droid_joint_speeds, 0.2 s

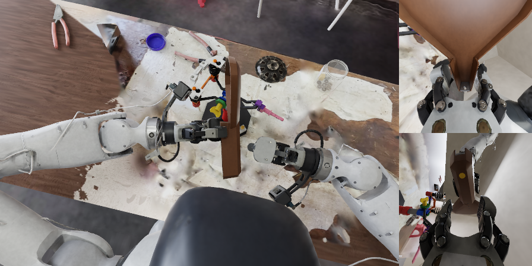R joints -2 -16 10 -118 -105 12 -44, 338 -66 304, 0 100 4, -31 -4 95, 61. L joints 127 32 -127 -126 -74 -35 -7, 360 16 318, 24 -97 6, -41 -4 91, 61. Camera 159 27 868, 31 7 -95, 22 -98 0

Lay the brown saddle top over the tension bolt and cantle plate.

[-0.15, -0.04, 0.16, -0.02, -0.35, 0.26, 0.06, 0.49, 0.00, 0.00, 0.00, 0.00, 0.00, 0.00, 0.00, 0.83]
